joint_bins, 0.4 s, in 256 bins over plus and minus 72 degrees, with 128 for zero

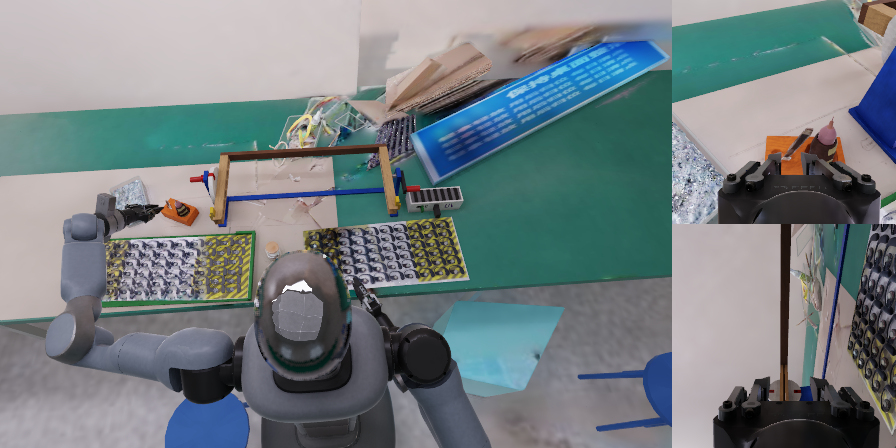R joints -129 68 29 131 93 -9 -28, 252 -115 178, 88 47 -3, -3 0 -100, 43. L joints 22 -22 7 -56 -43 23 49, 605 557 110, 64 -32 -70, -43 -90 2, 22. Camera -116 -39 1245, 47 -3 -88, -6 -100 0

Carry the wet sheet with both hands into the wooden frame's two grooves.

122 124 137 125 135 124 120 93 161 148 122 96 96 114 122 0
